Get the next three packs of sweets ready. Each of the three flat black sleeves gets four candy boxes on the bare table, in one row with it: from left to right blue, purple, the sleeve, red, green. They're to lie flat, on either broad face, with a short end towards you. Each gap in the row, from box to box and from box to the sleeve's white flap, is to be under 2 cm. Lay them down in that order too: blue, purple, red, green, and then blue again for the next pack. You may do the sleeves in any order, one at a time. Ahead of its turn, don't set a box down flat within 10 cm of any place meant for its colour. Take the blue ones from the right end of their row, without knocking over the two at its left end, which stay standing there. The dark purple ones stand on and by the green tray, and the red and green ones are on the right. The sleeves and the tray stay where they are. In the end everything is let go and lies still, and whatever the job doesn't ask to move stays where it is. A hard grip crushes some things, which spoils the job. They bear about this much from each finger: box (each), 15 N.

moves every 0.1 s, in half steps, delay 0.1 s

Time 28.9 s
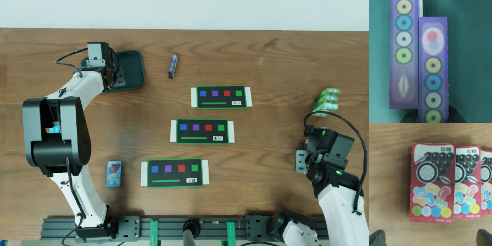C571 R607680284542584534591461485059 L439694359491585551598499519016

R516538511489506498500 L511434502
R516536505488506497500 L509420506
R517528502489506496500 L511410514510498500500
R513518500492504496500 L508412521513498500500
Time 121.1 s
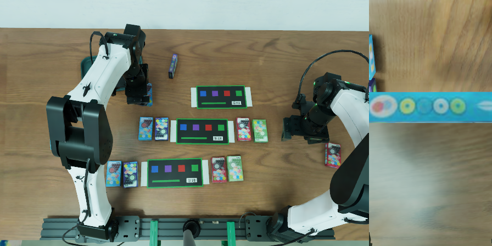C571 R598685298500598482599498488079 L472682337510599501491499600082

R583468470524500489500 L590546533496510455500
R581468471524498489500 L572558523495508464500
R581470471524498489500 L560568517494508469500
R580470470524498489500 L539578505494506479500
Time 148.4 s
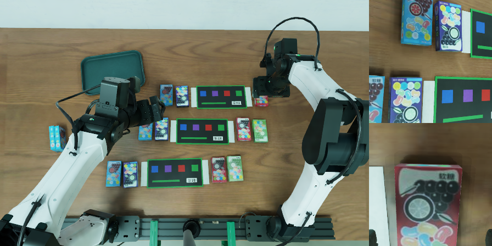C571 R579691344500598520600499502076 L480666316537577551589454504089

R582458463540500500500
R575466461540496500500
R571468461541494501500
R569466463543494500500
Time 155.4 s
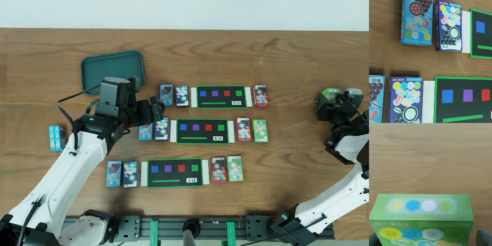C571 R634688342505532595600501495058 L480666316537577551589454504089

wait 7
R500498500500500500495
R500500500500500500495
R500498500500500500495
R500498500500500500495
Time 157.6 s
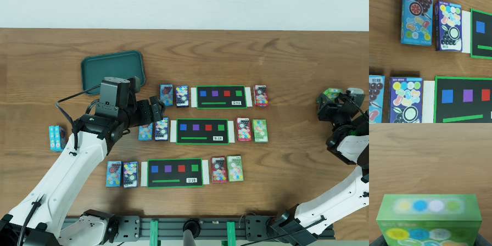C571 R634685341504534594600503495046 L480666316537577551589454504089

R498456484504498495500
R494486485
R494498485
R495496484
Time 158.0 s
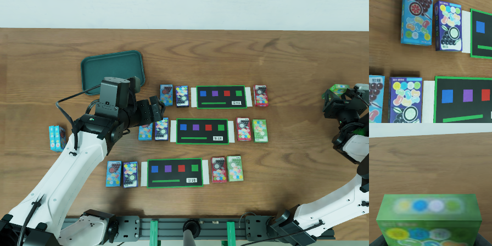C571 R634678341505532595600501494046 L480666316537577551589454504089

R495496484
R496492488
R498490494
R498492497
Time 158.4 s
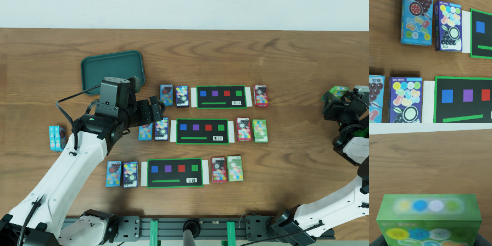C571 R634678339504533594600501495046 L480666316537577551589454504089

hold
hold
hold
hold
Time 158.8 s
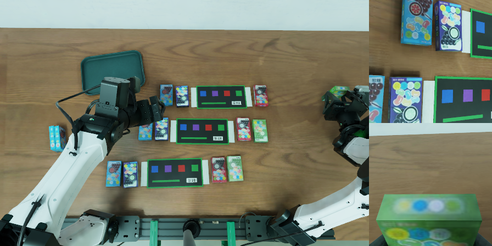C571 R633678339504533594600501496046 L480666316537577551589454504089

R482506503483500500500
R463510508467500500500
R458498517462500493500
R457484533464496485500
R469478536466498481500
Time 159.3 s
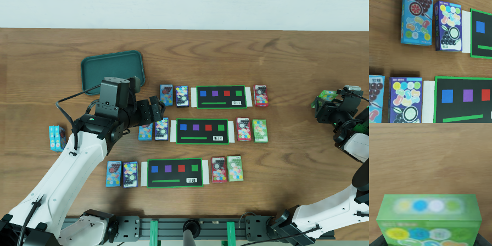C571 R625684336498554584600508497046 L480666316537577551589454504089

R474480535466500481500
R475482534464500482500
R474484535462500483500
R475484536462500483500
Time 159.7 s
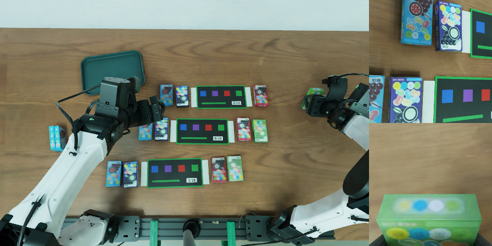C571 R616685338496575566600507499046 L480666316537577551589454504089

R473488538462500483500
R472500536459500486500
R470518530456502488500
R469526528456504491500
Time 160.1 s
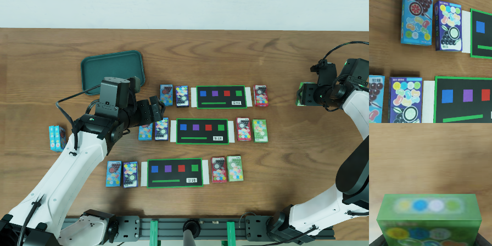C571 R608682340497589546600503502046 L480666316537577551589454504089

R466526528456504491500
R464524532456504491500
R461526532456504491500
R460532533456504491500
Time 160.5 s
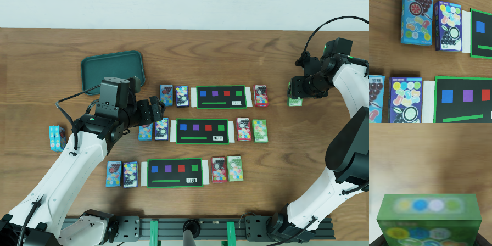C571 R600683341496598518600503503046 L480666316537577551589454504089

R458538531458502491500
R474536529474504492500
R484544525483504490500
R489546518484504492500
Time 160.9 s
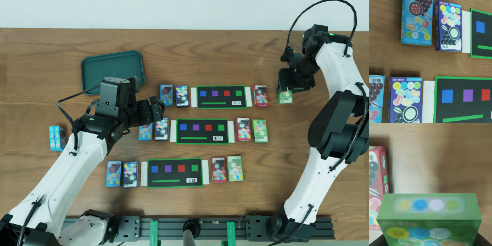C571 R593686344497600498600503504046 L480666316537577551589454504089

R488550517484502492500
R487548512488500494500
R490544510491500494500
R496538511495502494500
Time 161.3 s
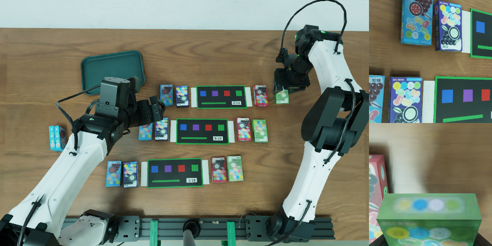C571 R592690345498600491600503503046 L480666316537577551589454504089

R497540510496502495500
R498544507496500495500
R496550505494500495500
R496556501492500496500
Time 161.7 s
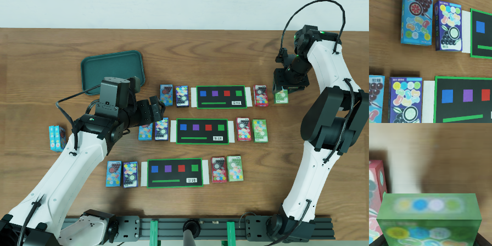C571 R592691346498600492600502502046 L480666316537577551589454504089

R495554496492500496500
R495548496492500496500
R495544494492500496500
R495540496492500496500
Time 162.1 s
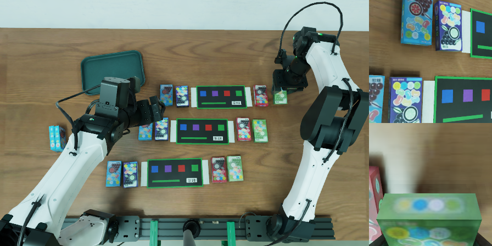C571 R592693346498600492600502502046 L480666316537577551589454504089

R495538496492500496500
R496536498492500496500
R496532498492500496500
R497520502
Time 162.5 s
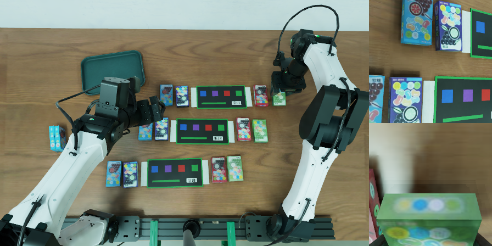C571 R592696345499599489600502502046 L480666316537577551589454504089

R499504506
R500498507
R502496506
R501496504
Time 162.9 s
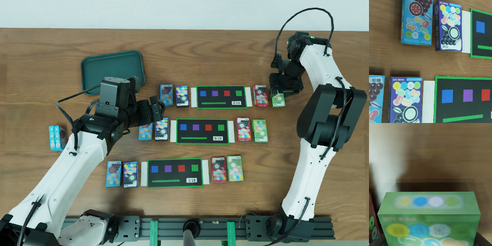C571 R591698345500599488600500502046 L480666316537577551589454504089

R501496504
R500496503
hold
hold
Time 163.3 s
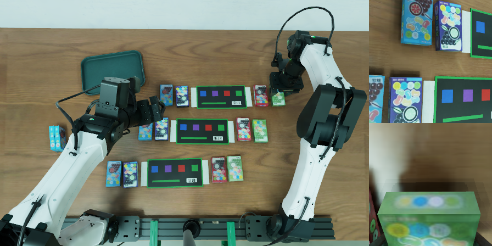C571 R591698346500599489600500502046 L480666316537577551589454504089

hold
R497506500
R493512498
R492512496500500500507
R495512494498500501507
R498512487
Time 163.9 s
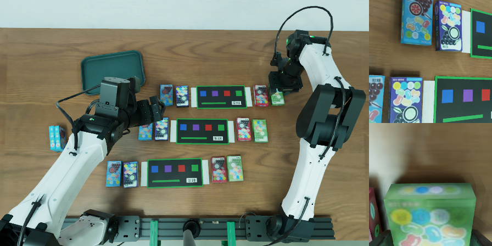C571 R591698347500600490600500503050 L480666316537577551589454504089

R499510486
R499510486
R499510486
R500496493
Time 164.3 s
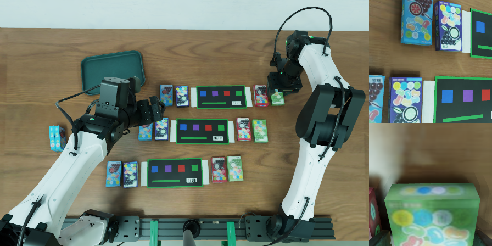C571 R591699346500599489600500503052 L480666316537577551589454504089

R501482502
R502462506
R502446513
R505430516512500499500
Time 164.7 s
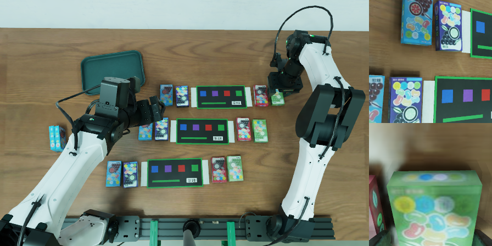C571 R590696345500599487600501503052 L480666316537577551589454504089

R505422514516500501500
R524414505520500500538
R544398502527500500538
R566398498530500500518
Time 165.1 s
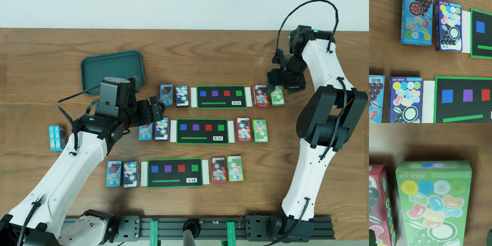C571 R591691345500599489600500503081 L480666316537577551589454504089

R582414493528500501500
R558442491518498501500
R547456489514494502500
R541456491517492502500
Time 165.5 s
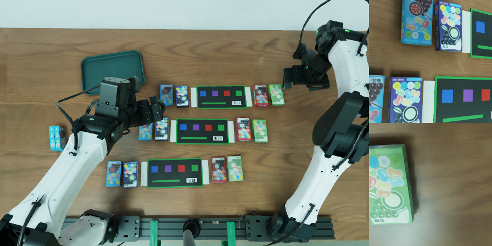C571 R603683344501600499600499500090 L480666316537577551589454504089

R541450494518492501500
R535446496518496501500
R529448498517496500500
R522452499516496501500
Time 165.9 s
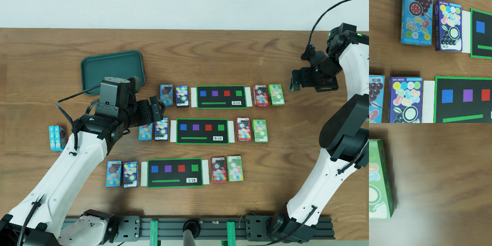C571 R609681343500600503600500501090 L480666316537577551589454504089

R523456498514496502500
R526456498514496502500
R523454498516496501500
R520454500514496499500
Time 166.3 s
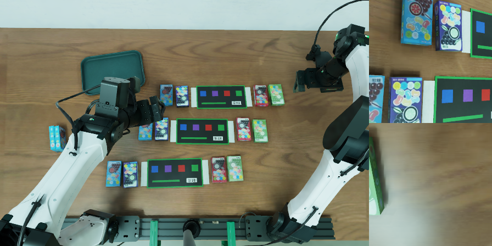C571 R612681342500600505600500501090 L480666316537577551589454504089

R519452498514498499500
R518454501514498499500
R516456501513498500500
R510458500513498500500
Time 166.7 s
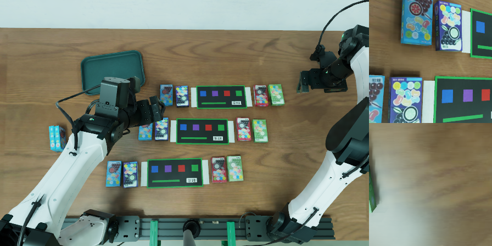C571 R614680342500600507600500502090 L480666316537577551589454504089

R506458501511498502500
R504458502510498500500
R504458502510498500500
R505458504512498499500
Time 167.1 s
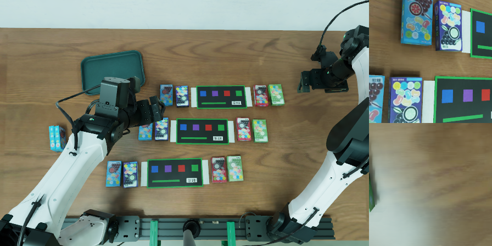C571 R615680342499600507600501502090 L480666316537577551589454504089

R504462502510498500500
R503474500507498500500
R500492500
R499504498
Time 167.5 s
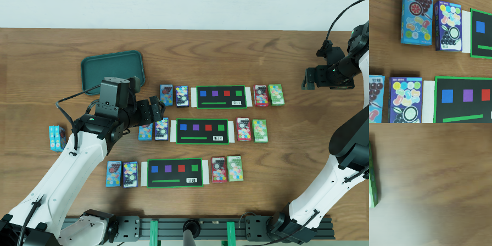C571 R615674342500599513600500503090 L480666316537577551589454504089

R499506498
R499506498
R499506498
R499506498
R499506498
R500506500
R500504500
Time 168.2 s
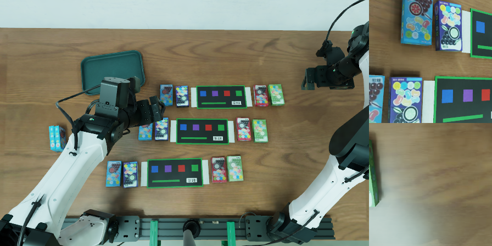C571 R615674342499599513600500503090 L480666316537577551589454504089

hold
hold
hold
hold
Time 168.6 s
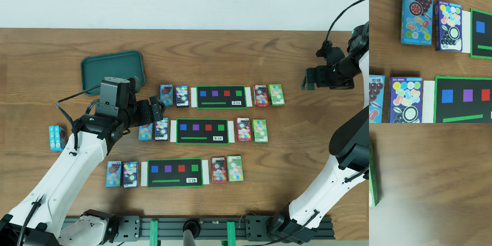C571 R615674342499599513600500503090 L480666316537577551589454504089

hold
hold
hold
hold
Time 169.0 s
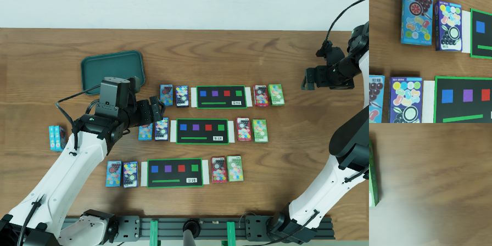C571 R615674342499599513600500503090 L480666316537577551589454504089

hold
hold
hold
hold
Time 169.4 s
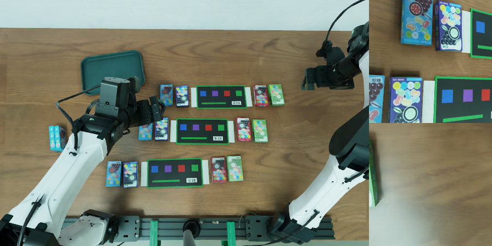C571 R615674342499599513600500503090 L480666316537577551589454504089

done
